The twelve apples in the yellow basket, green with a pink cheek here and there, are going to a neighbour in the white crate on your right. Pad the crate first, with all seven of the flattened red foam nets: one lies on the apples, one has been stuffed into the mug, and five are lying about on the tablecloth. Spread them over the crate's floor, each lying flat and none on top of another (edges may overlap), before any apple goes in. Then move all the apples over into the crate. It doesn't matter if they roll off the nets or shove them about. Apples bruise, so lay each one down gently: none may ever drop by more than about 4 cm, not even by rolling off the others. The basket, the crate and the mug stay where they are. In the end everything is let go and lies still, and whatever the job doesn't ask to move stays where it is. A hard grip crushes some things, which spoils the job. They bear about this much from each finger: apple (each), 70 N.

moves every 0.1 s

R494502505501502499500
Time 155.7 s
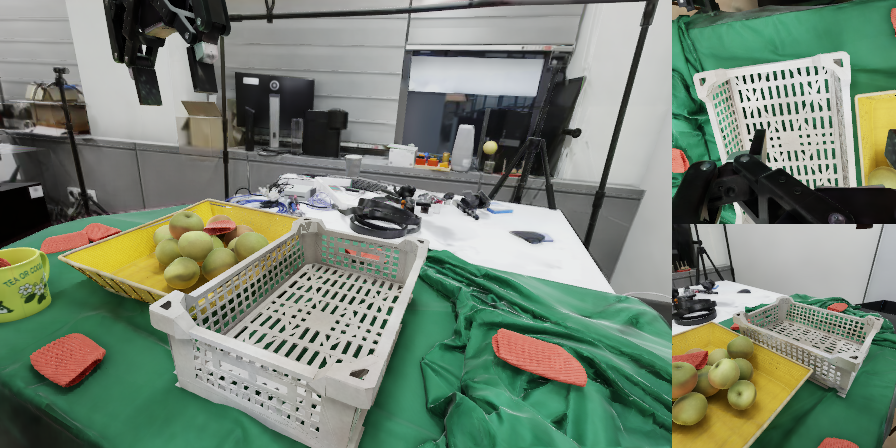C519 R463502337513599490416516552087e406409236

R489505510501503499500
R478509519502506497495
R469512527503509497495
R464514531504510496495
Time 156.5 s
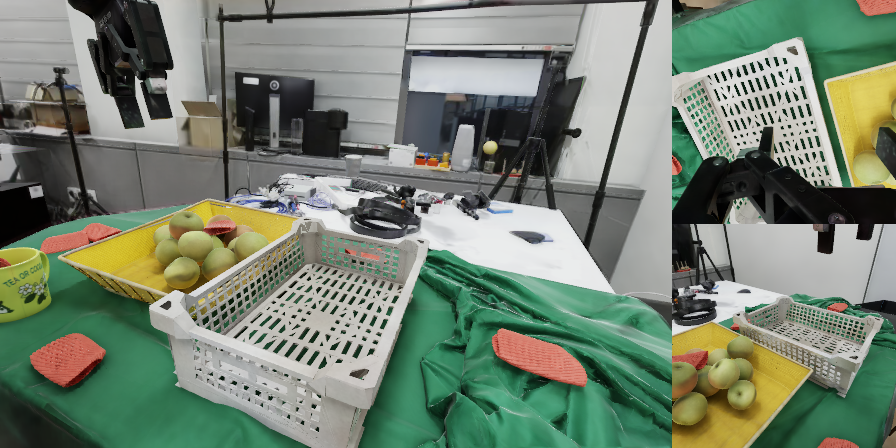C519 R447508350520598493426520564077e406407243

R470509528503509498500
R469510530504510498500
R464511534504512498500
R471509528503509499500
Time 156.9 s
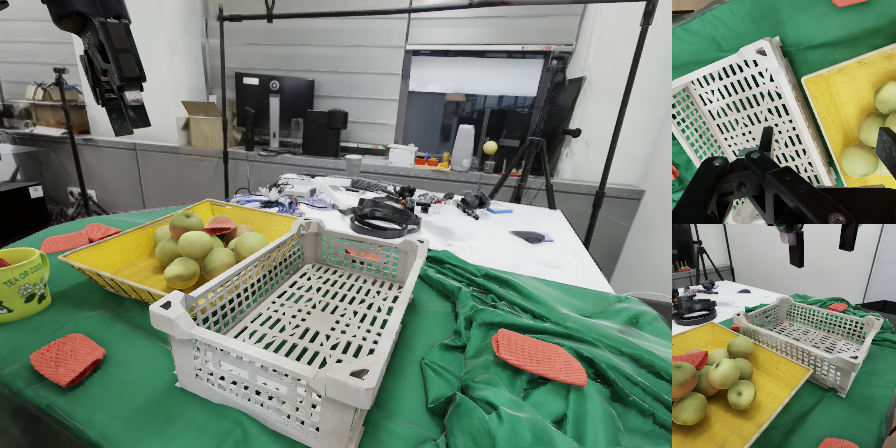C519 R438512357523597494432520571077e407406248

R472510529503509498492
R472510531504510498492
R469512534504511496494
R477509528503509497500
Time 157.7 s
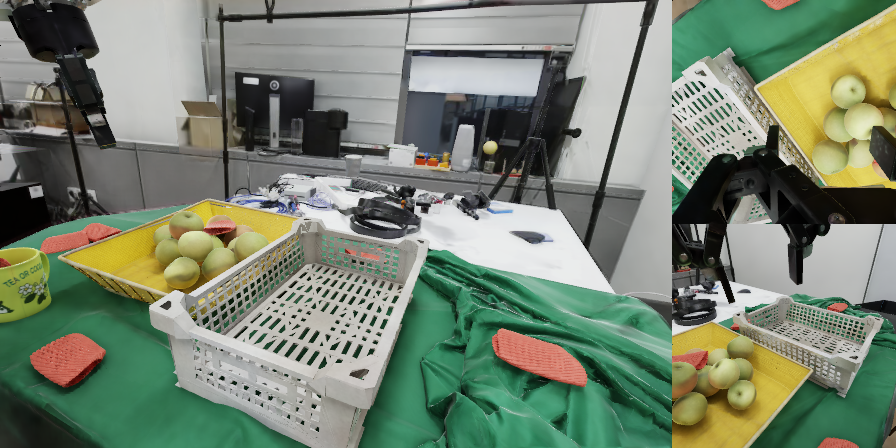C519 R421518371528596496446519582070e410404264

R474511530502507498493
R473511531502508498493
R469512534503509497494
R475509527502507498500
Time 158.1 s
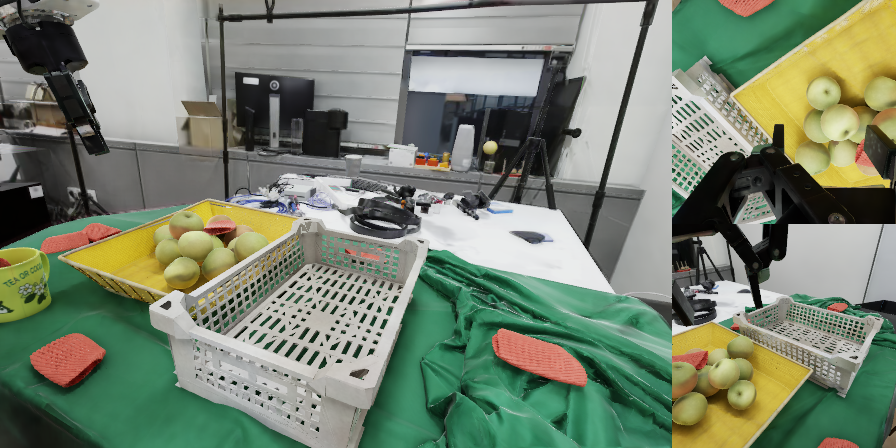C519 R412521378530595498451517586062e414405274

R473510526501508498500
R472510526501509497500
R466511529501510496500
R472509523500508497500
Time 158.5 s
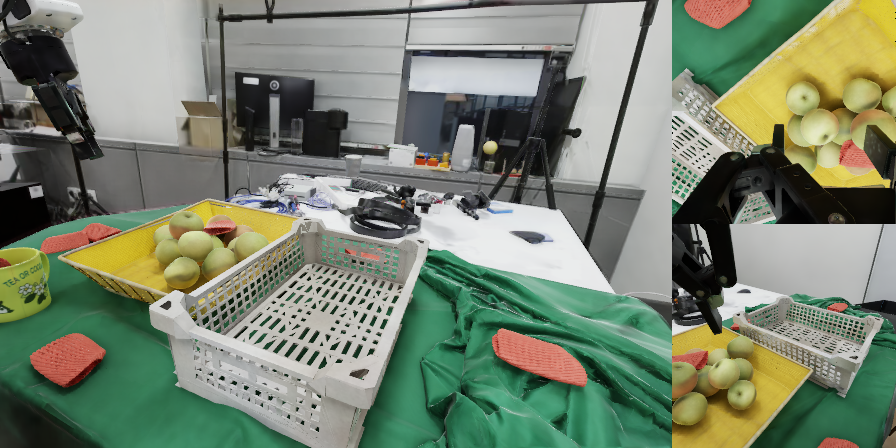C519 R404525385533594499458516589062e419407285

R468511522501510497492
R467511522502512496492
R462512524503513495493
R469510519502510496500
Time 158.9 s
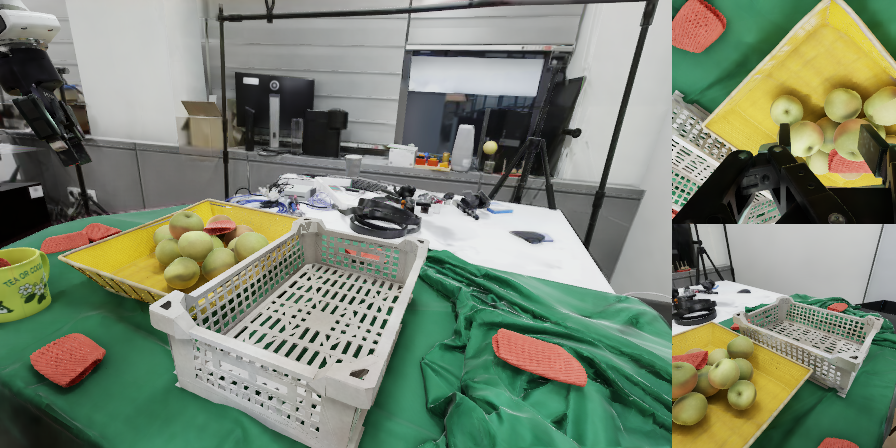C519 R394528390535594498467514593054e422411297

R468511515502513495494
R467511511504517493494
R470509509504516492494
R469508497505517491495
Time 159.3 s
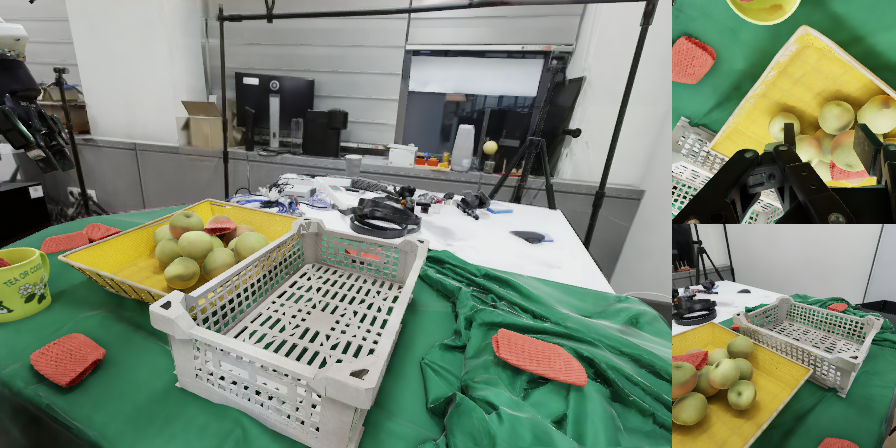C519 R383532392539592496480512597048e420417306

R470507485505518491495
R474510476506518491492
R476513471506516491500
R479516469505515491500
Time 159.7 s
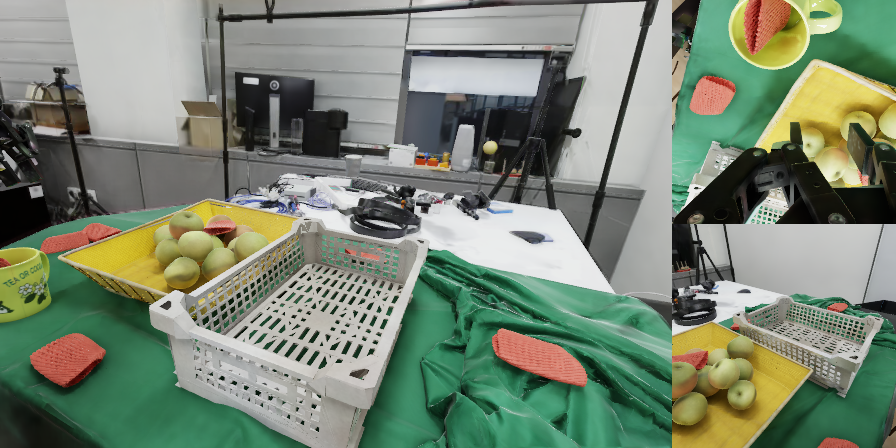C519 R374535384544589494498508600039e415419309

R489512478504511493500
R492517479504510494500
R494520482504509494500
R494522482503509494500
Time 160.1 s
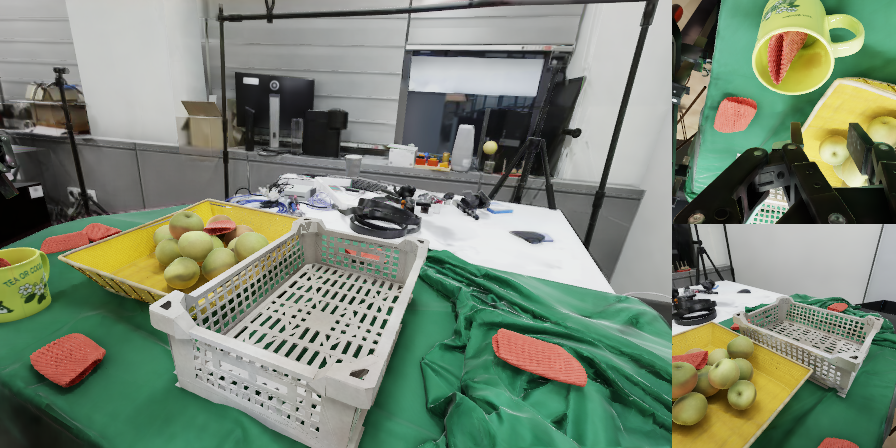C519 R369541377547588492508505600039e412421311

R494521483503508495500
R496517488503506495500e483504500
R498513491503505496500e482502497
R498511494503504497500
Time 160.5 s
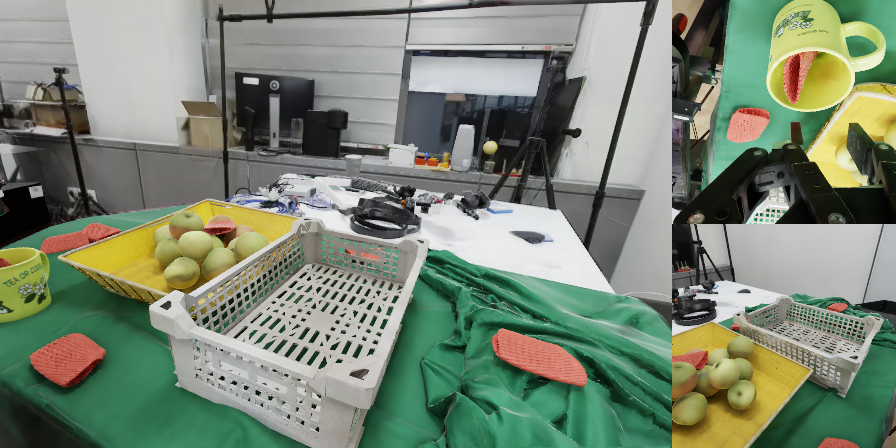C519 R367547373551586491513503599039e408423313

R495509493502504498500
R495509493501504499500
R496509493501504500500
R496509494501504500500e487500494
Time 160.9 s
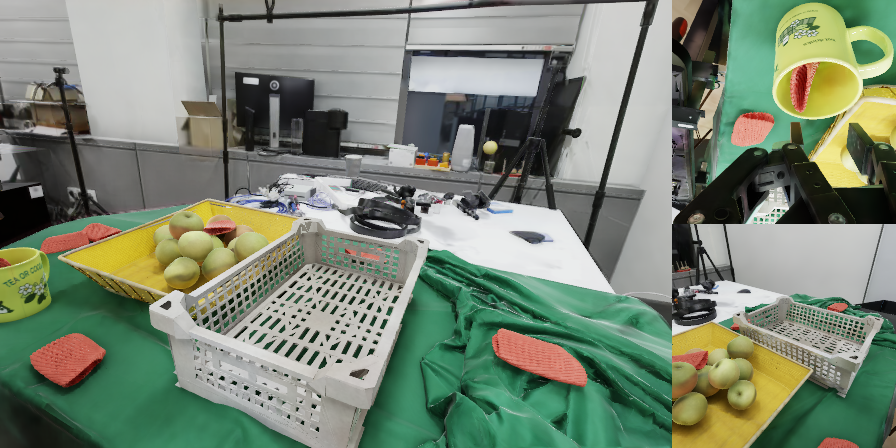C519 R366549371552585491515501599039e405424313

R496509494501504500500e485499493
R496507494501503500500
R496502495
R497499497
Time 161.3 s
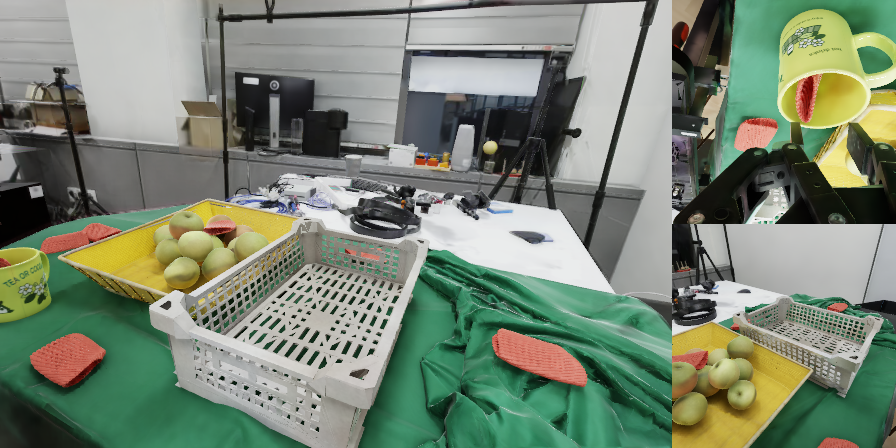C519 R366552370553584491516501599039e402425312

R499498498501503501500
R499498499501503501500
R499497499
R499496499
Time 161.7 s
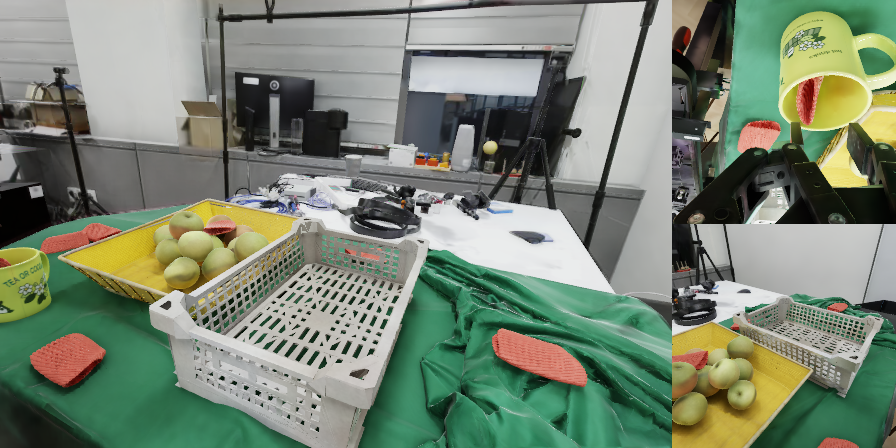C519 R365552370552585490518501598039e402425312

R499496499
R500497499
hold
R502501499
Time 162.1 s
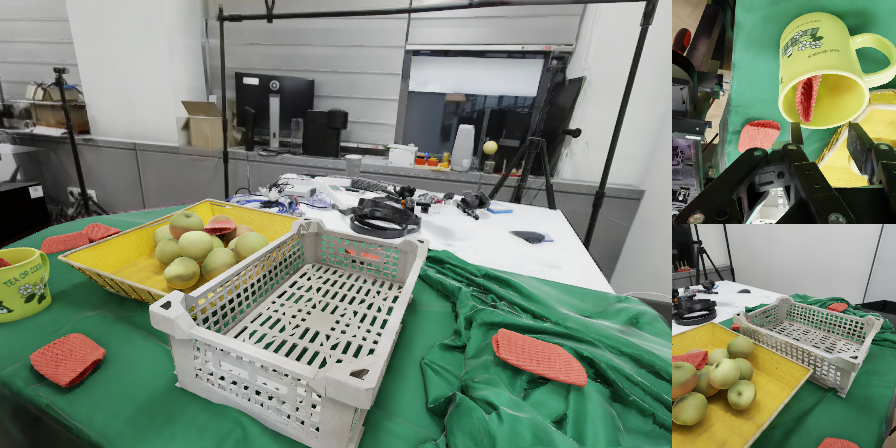C519 R365551370552585490518500598039e402424311

R502501498
R502502498
hold
hold
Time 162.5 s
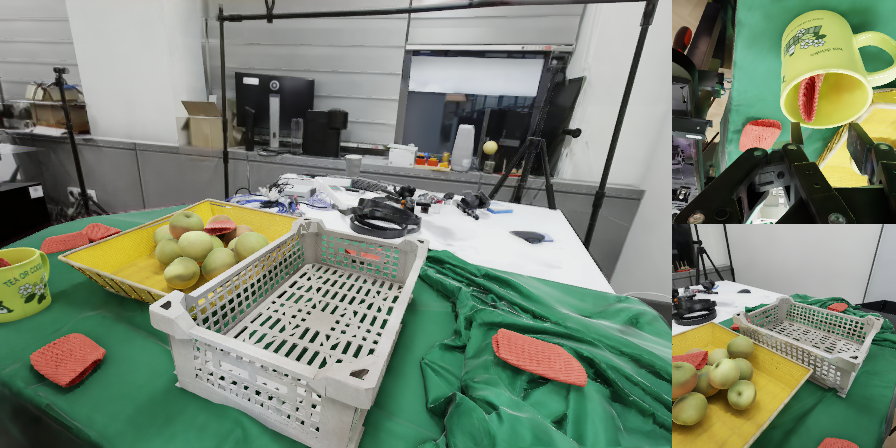C519 R365552370552585490518500598039e402424311

hold
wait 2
R506506501500498500500
R513513500500497500500
R520520500500495500500
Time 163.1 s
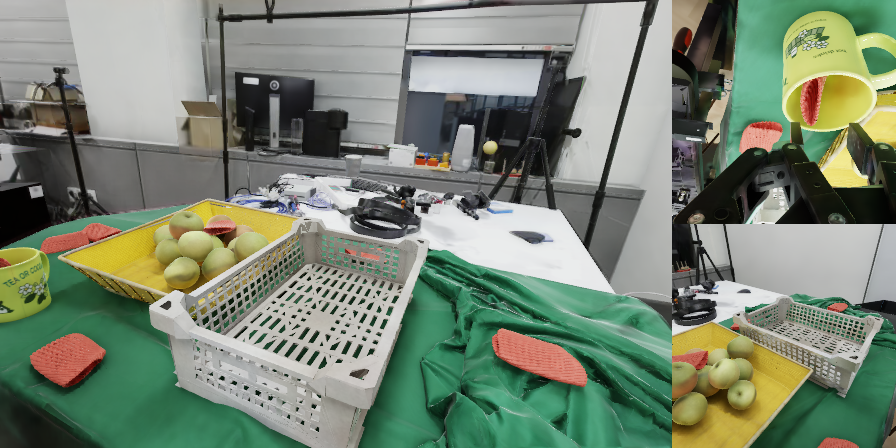C519 R366554369552585490518500598039e402424311

R525524501500494500500
R521523503500494500500e496500499
R516520503500495500500e493502499
R509517504500495499500
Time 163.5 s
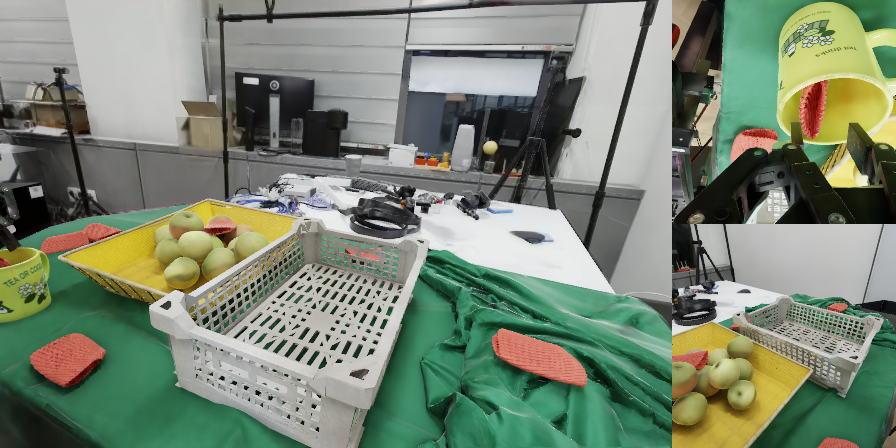C519 R373561369552585491517500599039e402424312

R503515502500496499500
R501515503499496499500
R502517505499496499500
R503518507499497499500e487510505
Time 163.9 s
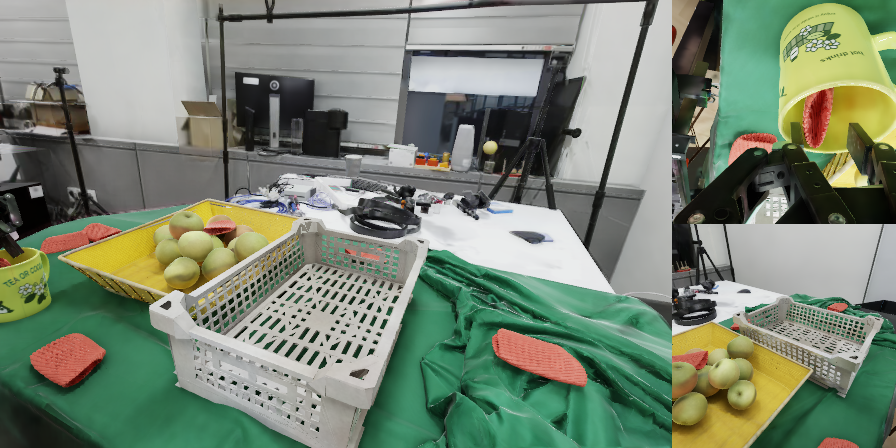C519 R373563369552585492516500599039e400425312

R502516507499497499500e485509503
R501516506499496499500
R498515503498497499500
R499515502497497500500
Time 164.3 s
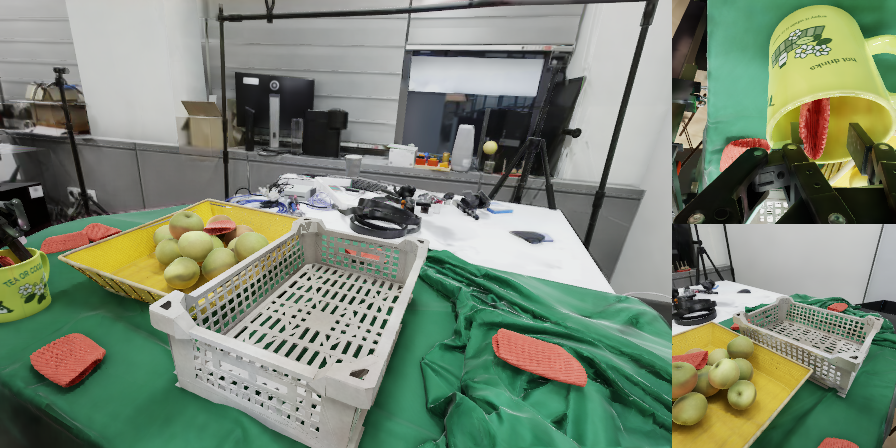C519 R374566370552585494515498599039e398426311

R500516503497498500500
R500515504497498500500e487509504
R499512503497498500500e487508503
R497510502497497499500
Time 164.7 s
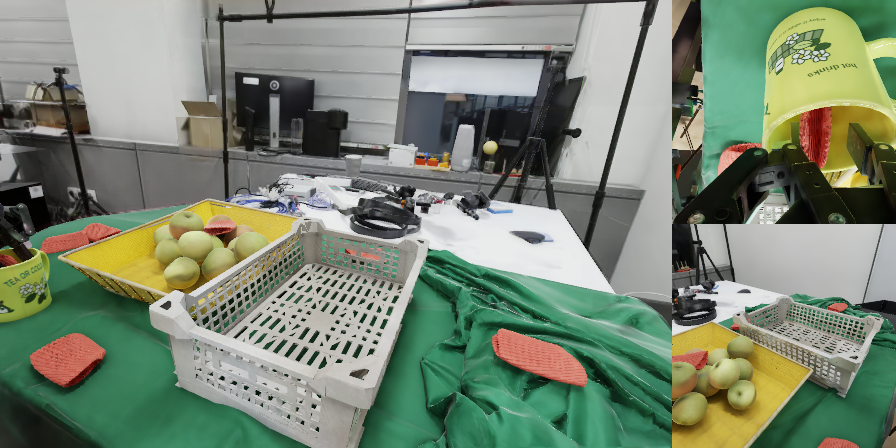C519 R375568371552585493516498599039e396426312

R496508501498497499500
R497507502498497499500
R498507502497498500460
R498507502497498500460
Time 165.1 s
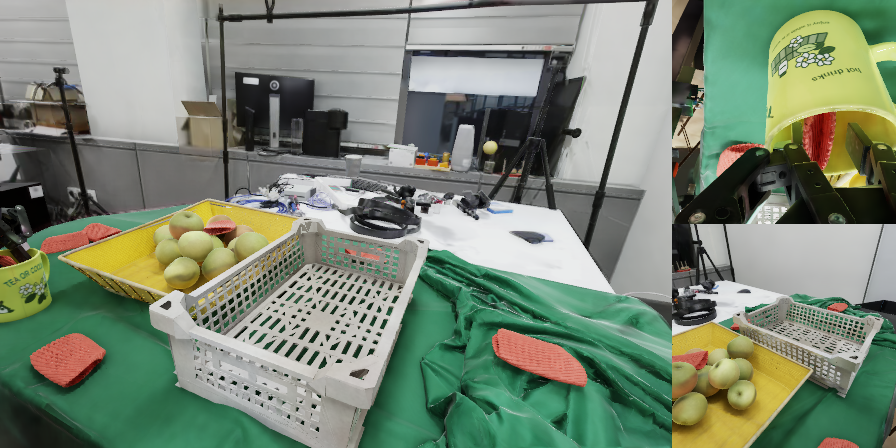C519 R375569371552585494514499599032e395427311

R498506503498499500462
R498504502499499500472
R498502501500500500481
R499500500500500500484
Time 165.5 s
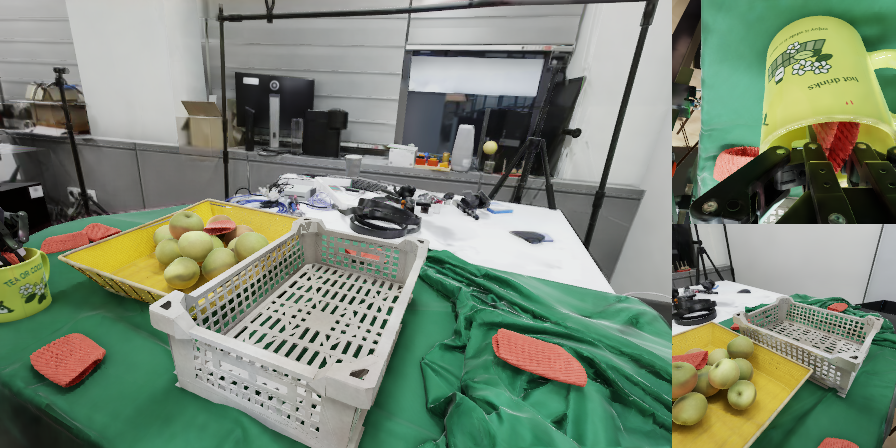C519 R375570371552585493513500599015e395428312

R499500499500500500485
R499500499500500500485
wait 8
R500487499
R499475499
R499451499
R499428500
R507413506498501500490
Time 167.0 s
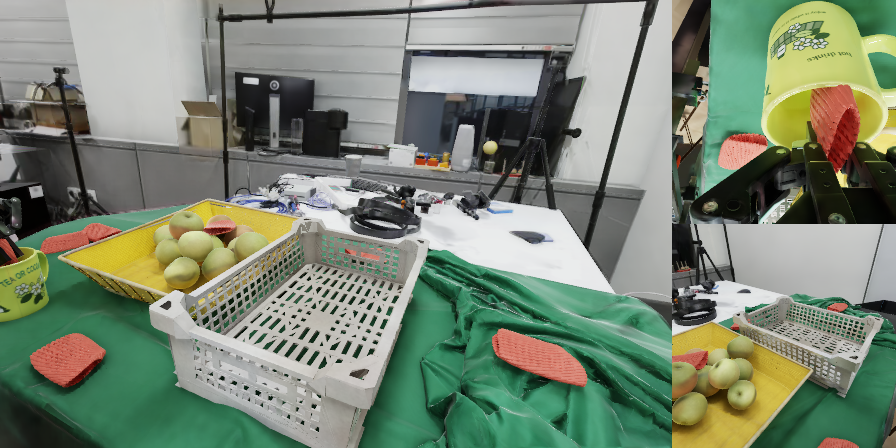C519 R373561372552585492513501599015e396425309

R509429505e515470467
R517430508497502502490e517474471
R527435514494504502490
R535431521491505503490
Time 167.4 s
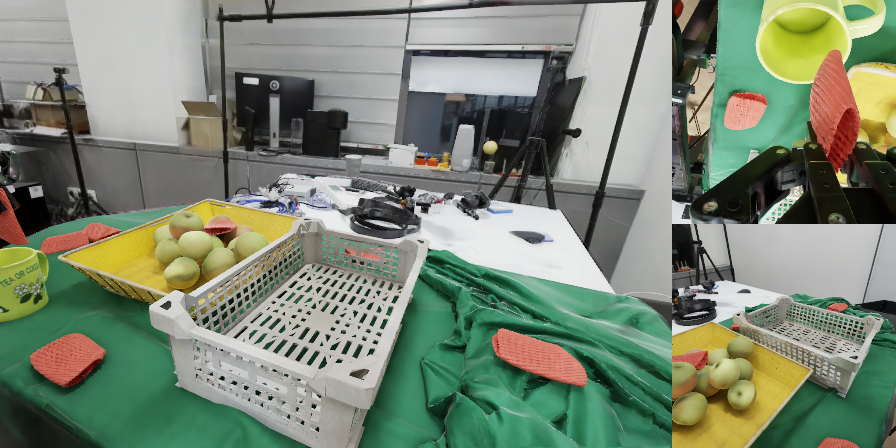C519 R375541375550585488515505599015e400418302

R539443527490507504490
R542457530489508504490
R542471529489508504490
R544484518488507504490
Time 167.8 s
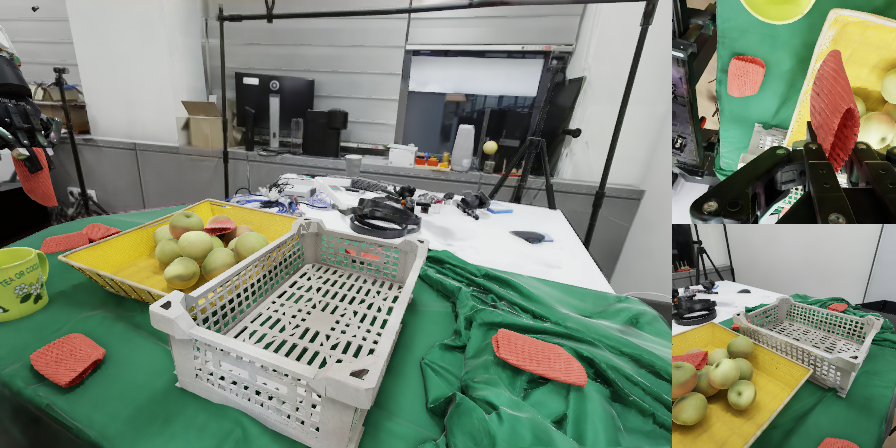C519 R386528384545586476521516596015e404418303

R546493508488507504490
R549497501489507503490
R539497498492505502490
R540495493493504502490
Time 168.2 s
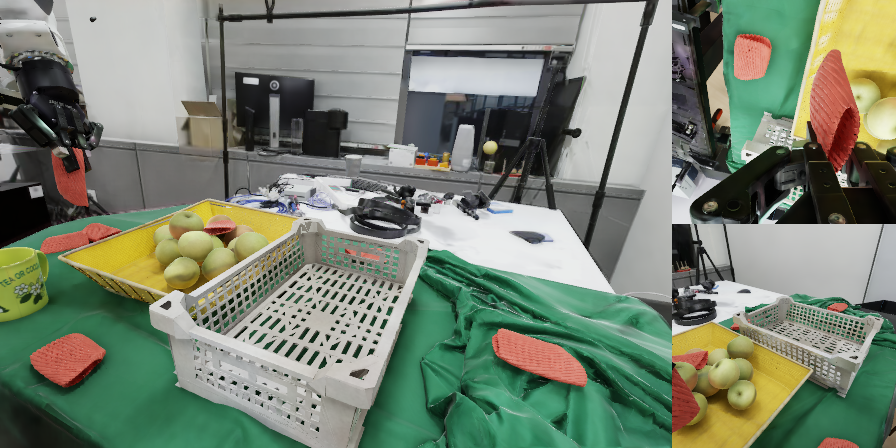C519 R399529385540585465526526593015e408419307

R541494488493504502490
R546493483493504502490
R540494483495504502490
R543493479495504502490
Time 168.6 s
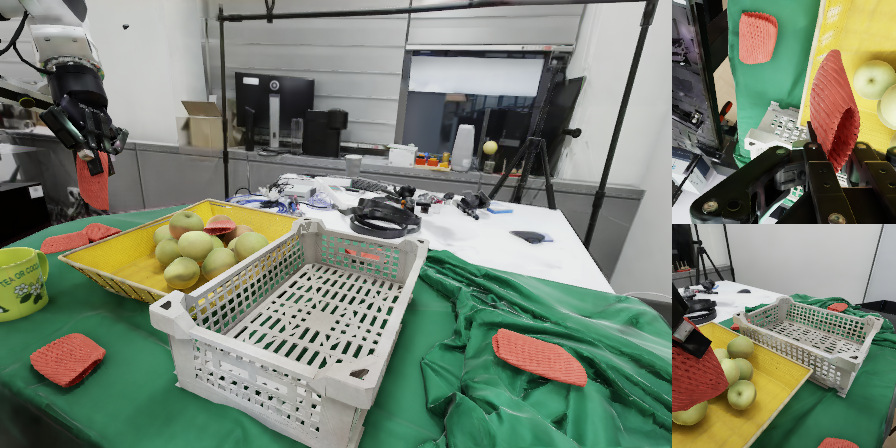C519 R409529383537583458528533590015e411419308

R544491475496504501490
R548489471495504502490
R540489474497503501490
R541489472497503502490
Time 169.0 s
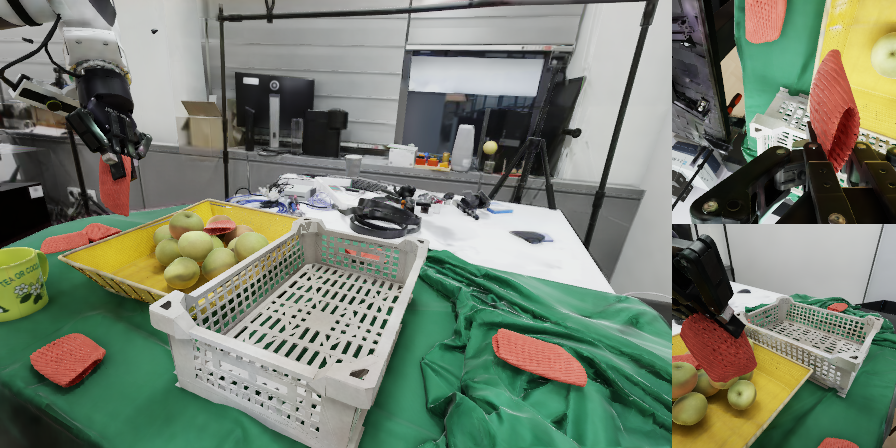C519 R421529379534582453531537588015e415417306

R542489470497503502490
R546490468497503502490
R540491472498502501490
R541491472497503502490
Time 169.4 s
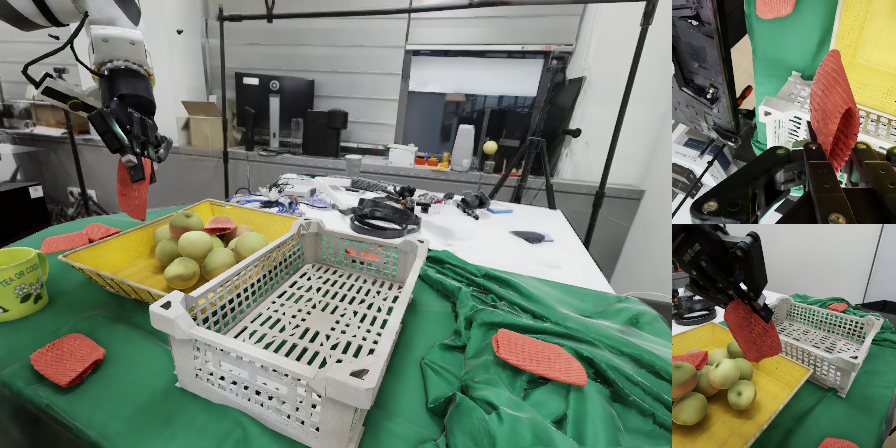C519 R431529373531580449532542585015e418415304

R542492472497503502490
R547492470496503502490
R540492474497503501490
R541492473496503501490
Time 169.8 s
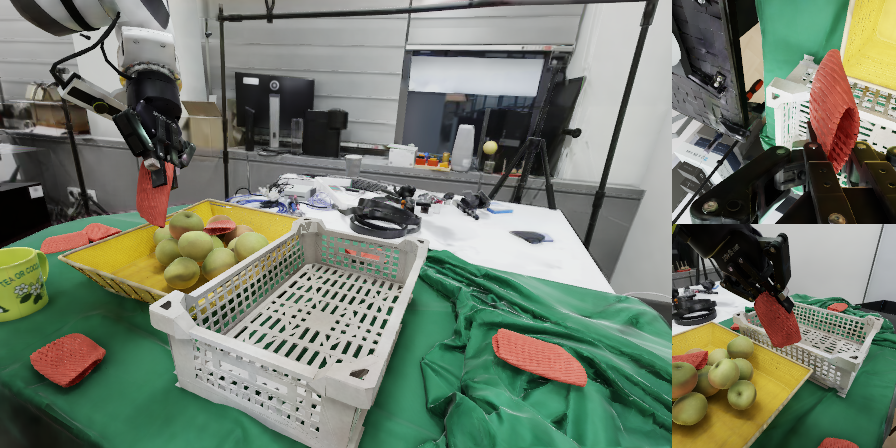C519 R442529367527578444534546582015e421414303

R542493471496503501490
R546493469495503501490
R540492472495502501490
R542494472495502501490
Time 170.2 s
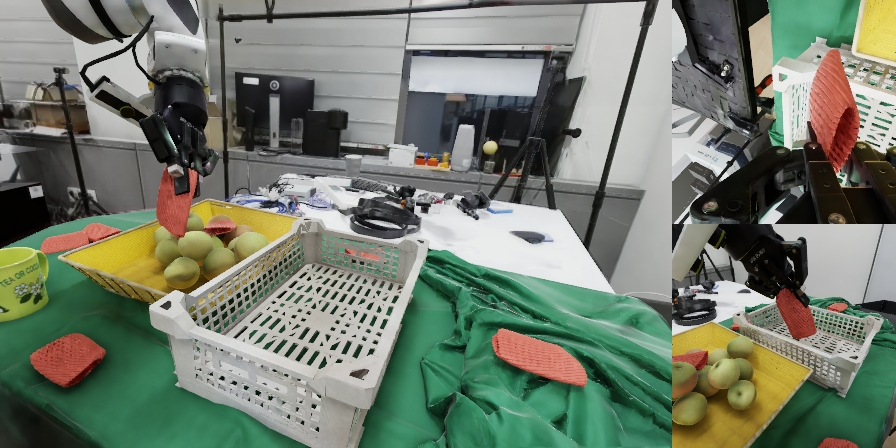C519 R452530362522577440536551578015e424414302

R543496471494502500490
R547499469494502500490
R541499473494502500490
R542504474494502500490
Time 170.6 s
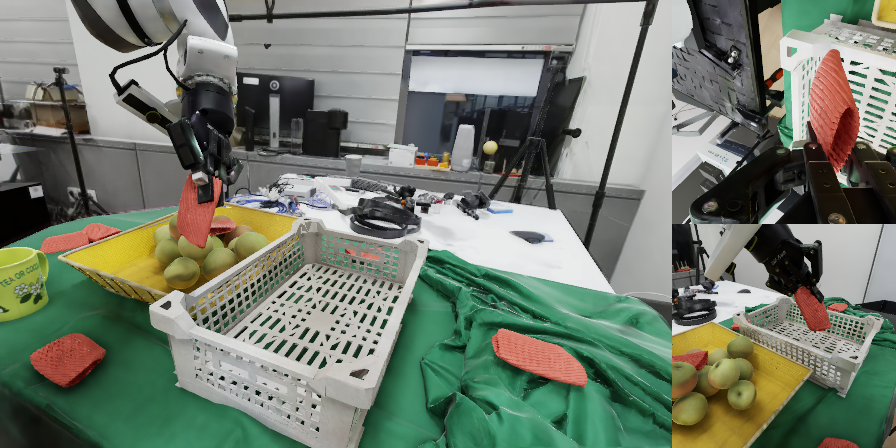C519 R462531356518574435537556574015e427414303

R543508475493502500490
R546512473492502500490
R540510477493501500490
R540514479494501500490
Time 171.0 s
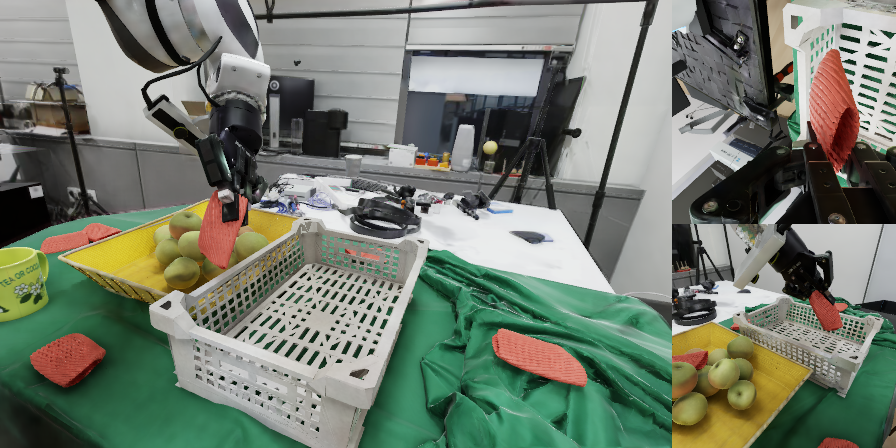C519 R472536349514570430538562569015e431417306

R541516481494502500490
R544520481494502500490
R539516486495501499490
R540520486495501499490
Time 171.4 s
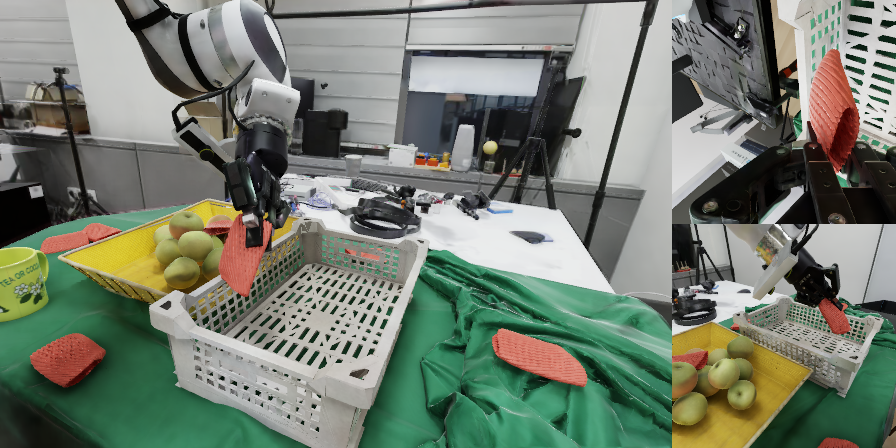C519 R480542344510566426539566564015e434420310

R540522486494501500490
R542526485494501500490
R537521488495501500490
R538524487495501500490
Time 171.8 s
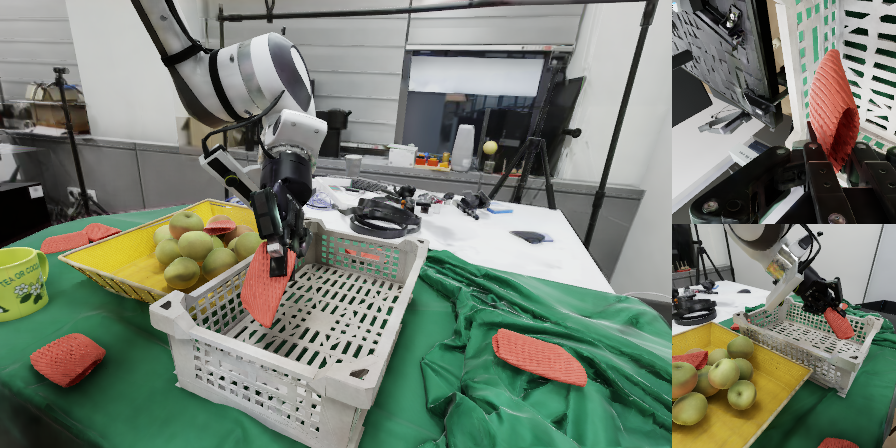C519 R488550339506562422539570559015e439426316

R539525487494501500490
R541528485494502500490
R536522488495501500490
R534522489495501500490
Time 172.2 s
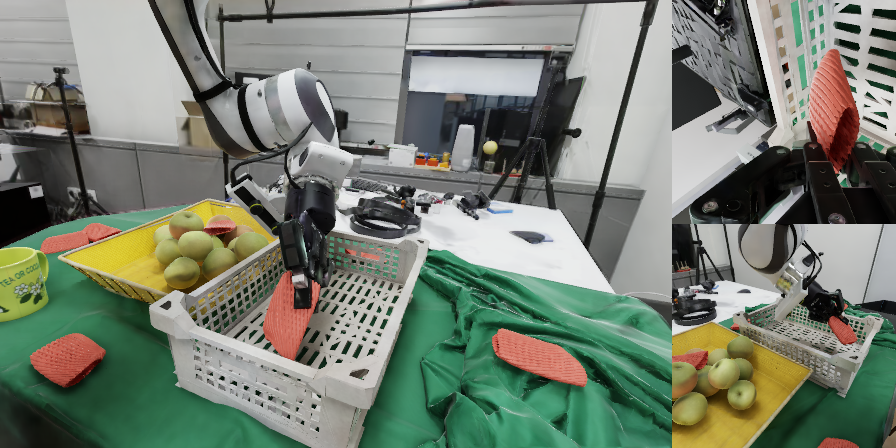C519 R496558335502558419540574554015e443434322

R531520490496501500490
R529518492496500500490
R527516492497500500490
R523511494
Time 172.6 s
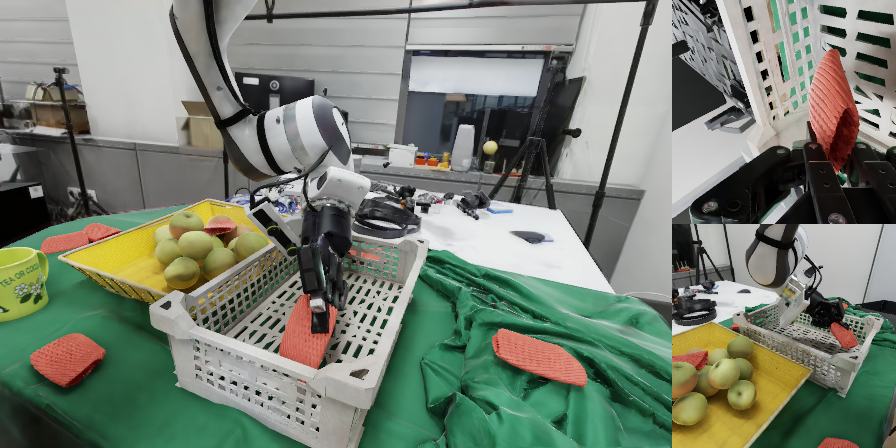C519 R501564333501555417539576551015e447440326

R518509496
R514507497
R511506498
R510506498
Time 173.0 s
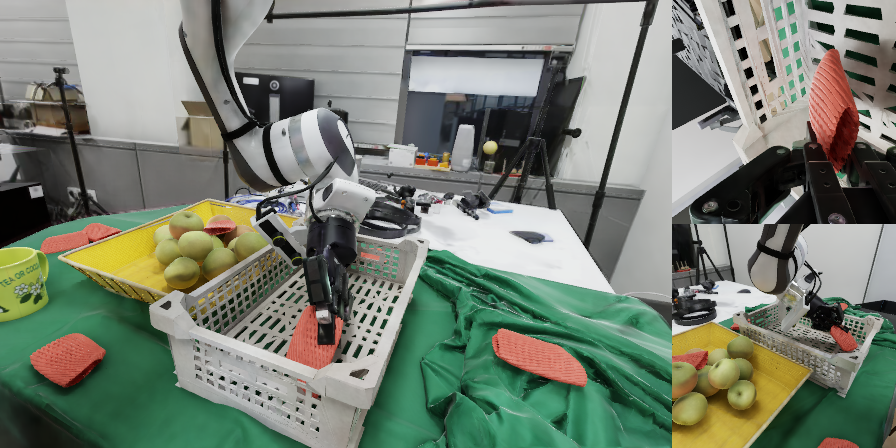C519 R503568333501555416539577550015e448443327

R510507498
R509507498
R509506498
R508504498
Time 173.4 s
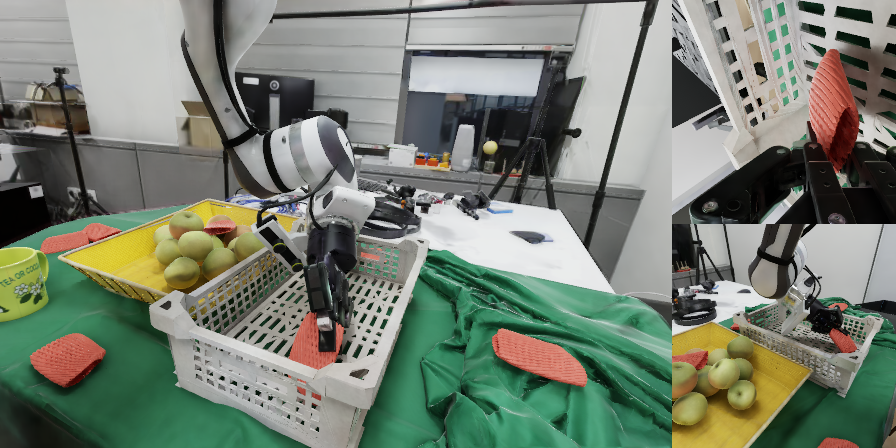C519 R503570333501554416539577550015e449445328

R508501498
R508499498
R508498498
R507498498500501499540
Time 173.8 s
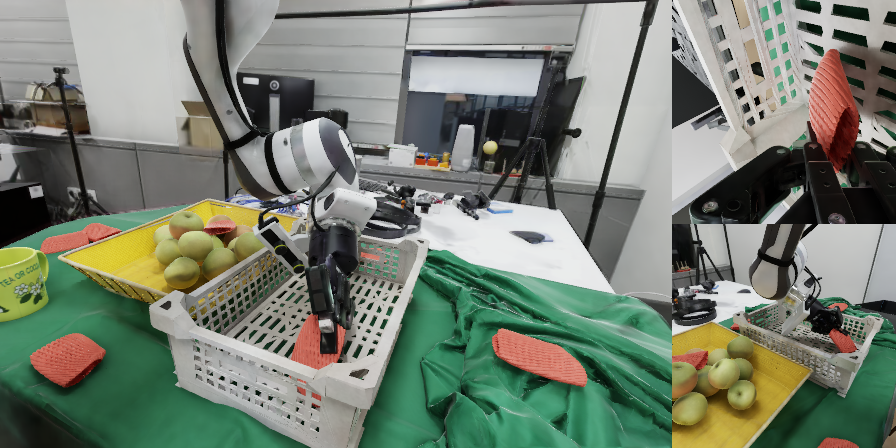C519 R504571333501554416539577550015e449446328

R506499498500500499540
R504499499500500499540
R502499499500499500536
R500499500499499500528
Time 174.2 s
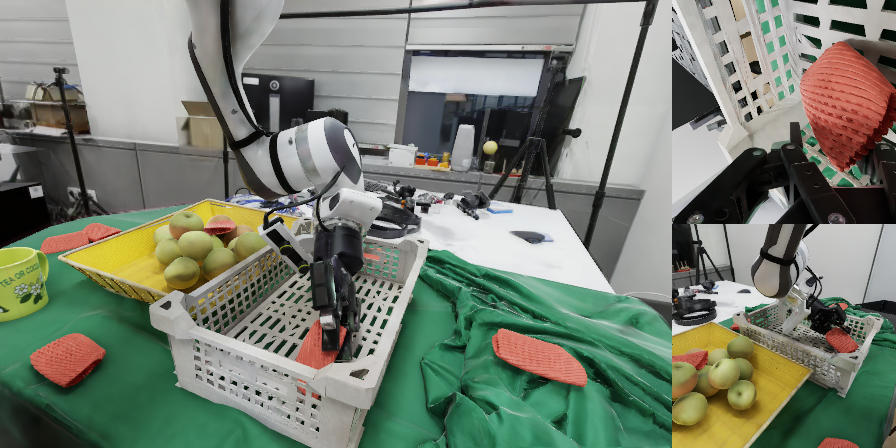C519 R505571332501555416540576551044e450445328

R499499500499499500519
R499499500499499500511
hold
hold
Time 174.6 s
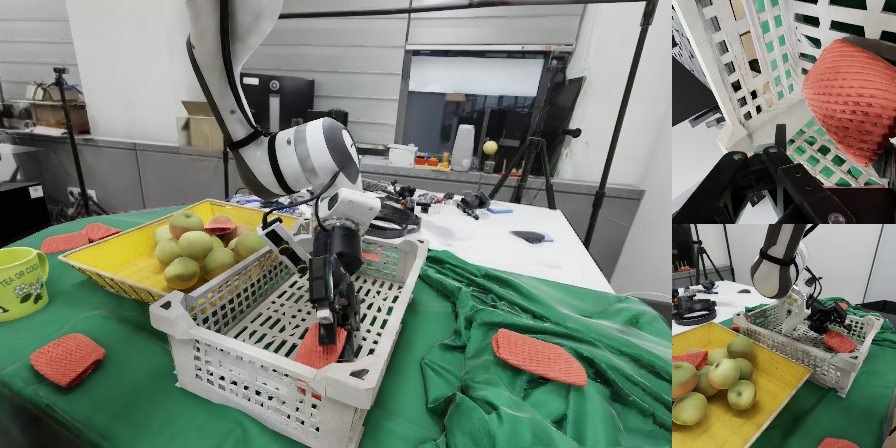C519 R505571332502555416539577551060e450446328

hold
hold
hold
hold
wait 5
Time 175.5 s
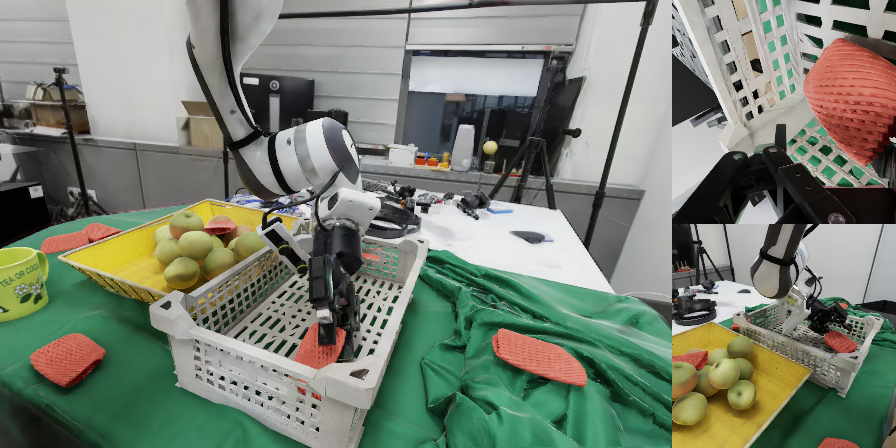C519 R505570332501554416539577550060e450446328

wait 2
R505498512
R510495524
R511483528501496503500
R510473528501491508500
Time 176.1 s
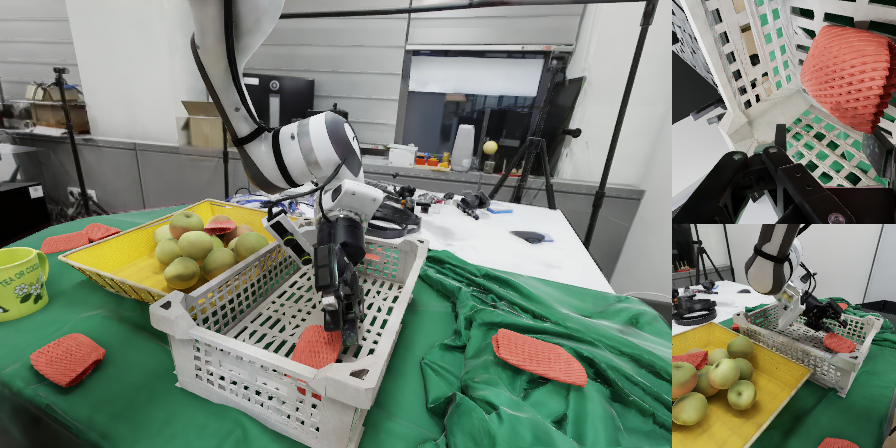C519 R507567337503554416538577551060e450446328

R504464522502485513500
R498458517502481515500
R490456517503479517505
R484455517503478518505
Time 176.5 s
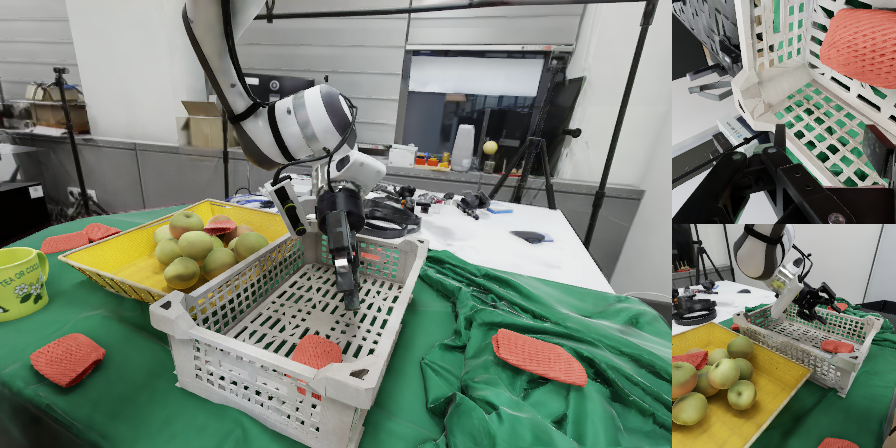C519 R508557344510556418518580557063e448442326

R477460518503477519506
R473465520503477519500
R470472524503477518500
R468477527502477517500
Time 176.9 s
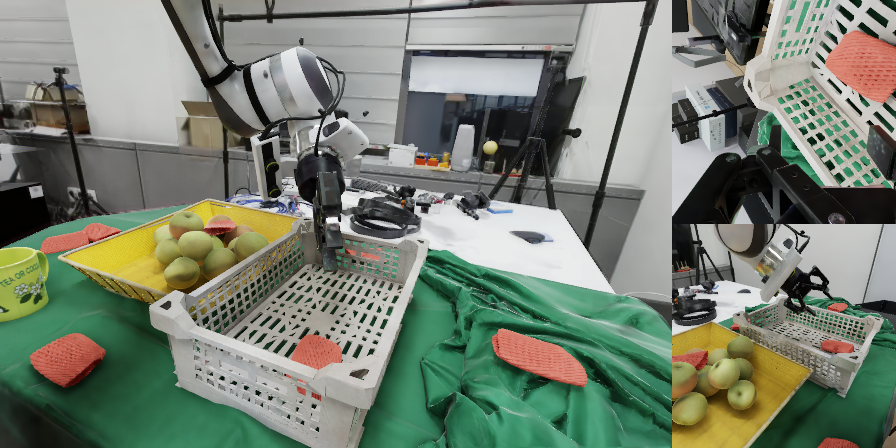C519 R502548353517561423491579560066e444434322

R475484519502483513500
R475489520501484512500
R474492522501484513500
R476494523501485512500
